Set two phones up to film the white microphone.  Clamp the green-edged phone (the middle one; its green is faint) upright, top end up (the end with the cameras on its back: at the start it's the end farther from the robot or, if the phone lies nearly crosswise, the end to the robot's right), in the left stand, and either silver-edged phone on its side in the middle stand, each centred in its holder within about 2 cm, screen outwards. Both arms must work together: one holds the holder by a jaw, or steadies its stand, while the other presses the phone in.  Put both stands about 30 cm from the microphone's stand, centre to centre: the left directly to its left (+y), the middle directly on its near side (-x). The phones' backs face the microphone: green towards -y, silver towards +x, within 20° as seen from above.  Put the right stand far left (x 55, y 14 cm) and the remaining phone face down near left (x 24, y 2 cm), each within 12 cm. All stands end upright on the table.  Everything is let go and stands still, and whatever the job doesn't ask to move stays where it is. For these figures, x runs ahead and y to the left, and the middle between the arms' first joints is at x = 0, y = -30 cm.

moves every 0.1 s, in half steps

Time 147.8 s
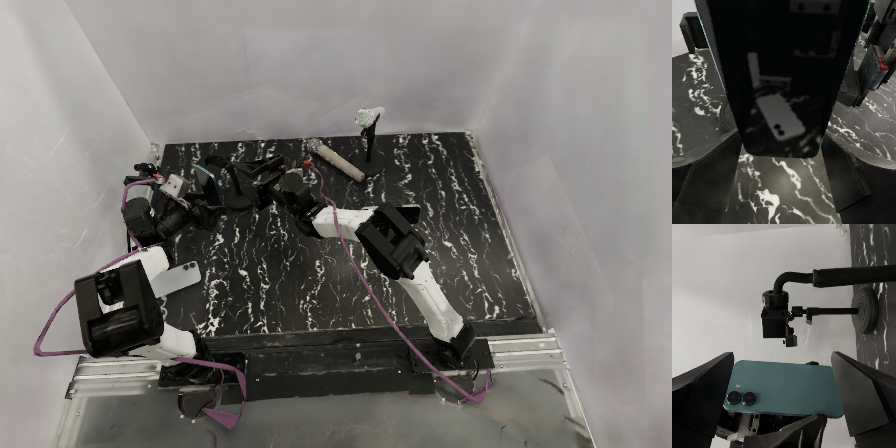C558 R438687401430503571495599491090 L425696385555513582583496445071

L502480504513504505490
L502480504513504505490
L504482505513506505490
L504480505513506505490
R487510518502498497500 L502480504513504505490
R476516537504496493500 L502480504513504505490
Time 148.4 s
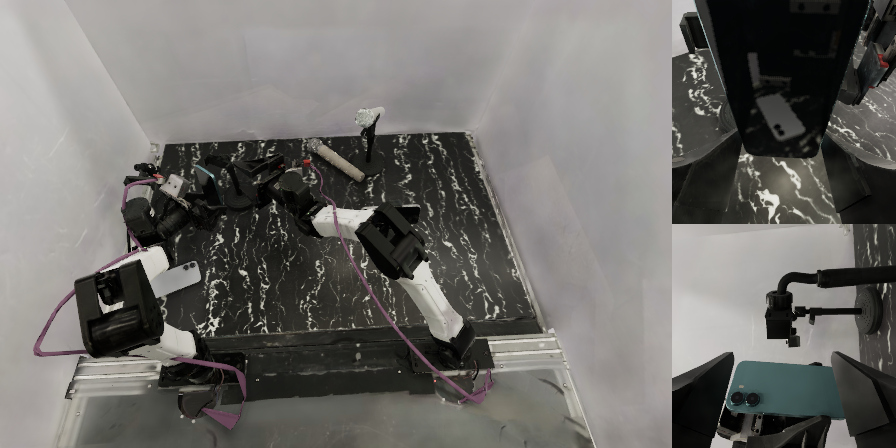C558 R437685402429501571493599492090 L425696385555513582583496445071

R465520547502496492500 L502482504513504505490
R464540544498498487500 L502482504513504505490
R467552539496500484500 L502482504513504505490
R464552532494500483500 L502482504513504505490
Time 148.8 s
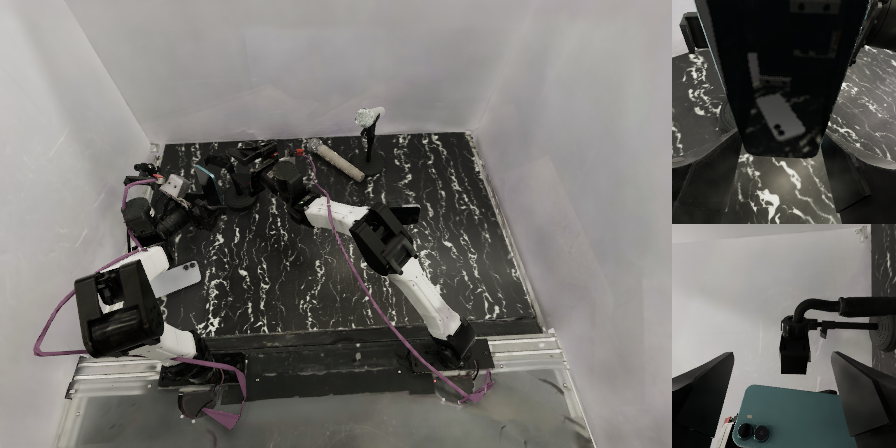C558 R432683410429497571491599495090 L425696385555513582583496445071

R472548520496498484490 L507474520517506506490
R479546511495498485490 L508466537524506507490
R488548504495498485484 L512468547522504506490
R491544504495500485491 L512470554519504504490
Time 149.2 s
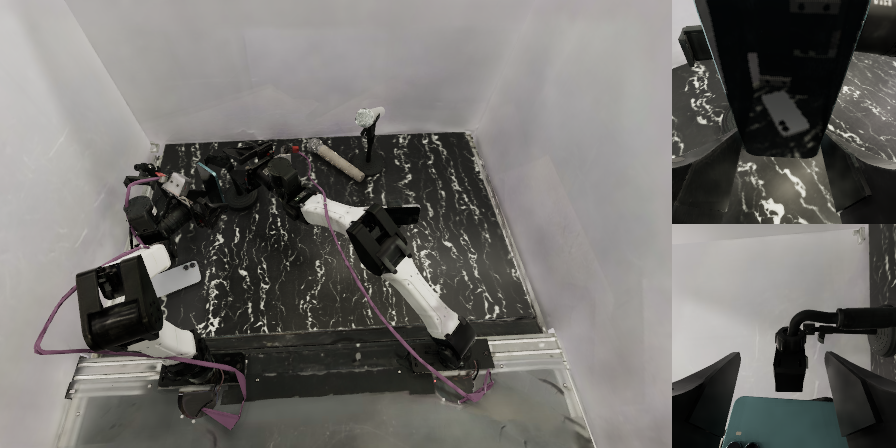C558 R429684412429499570492599494076 L426695388557510582582499443071

R492530498497500489460 L508470554515502502490
R492520493497502493463 L502468555515498502490
R492520493499502495460 L499472556513496501490
R492520493499502495461 L501476552512496500490
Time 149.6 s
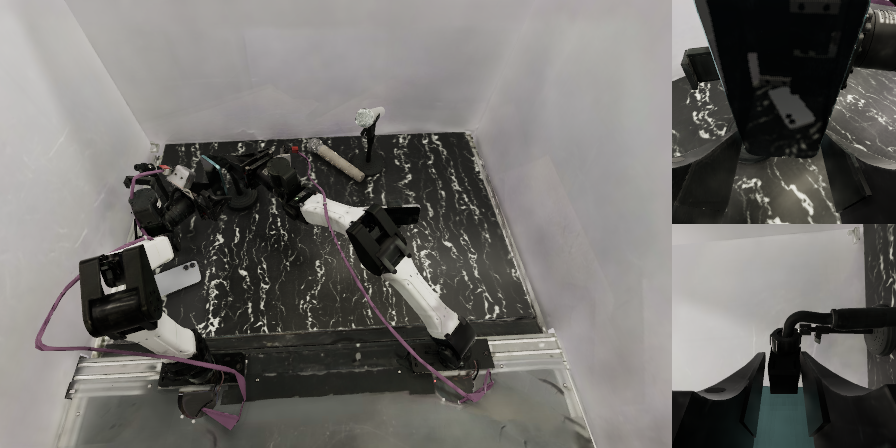C558 R429685412429501570494599492030 L427694393558508581582500442071

R493514491500500496467 L499478544511498502490
R493502491502500497474 L496478530511498502490
R493496491502500497474 L495480520510498503490
R493490491502500497474 L495482513510500503490
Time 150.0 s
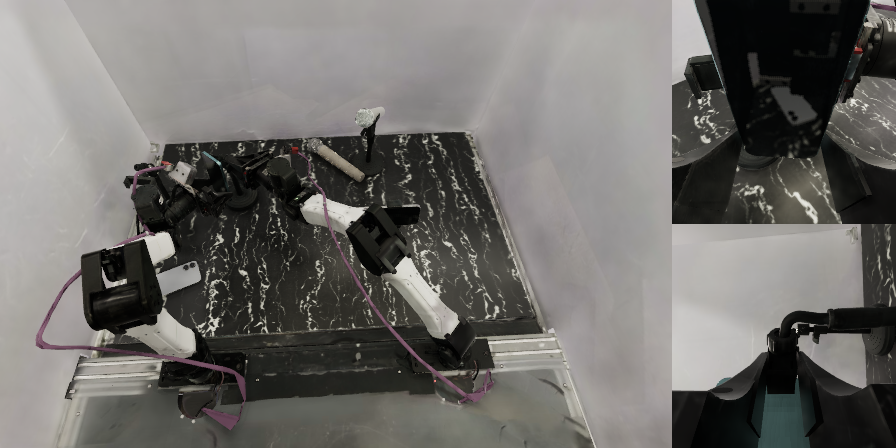C558 R429685412429501570494599492027 L428694396558508581582500442071

R493486491 L496482511510500503490
R493492491 L496486511505498503490
R493500491 L494492510502498501490
R493500491 L493492512
R493500491 L493490512
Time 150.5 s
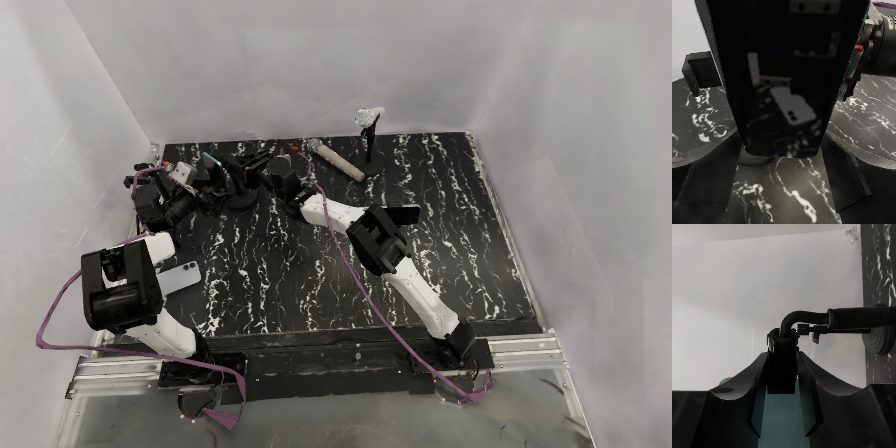C558 R429685412429502570494599492027 L428694395558509581582499442071

R493500491 L493488512
R493500491 L493486512505498503490
R493500491 L495486513505498503490
R495500492 L495486513505498503490
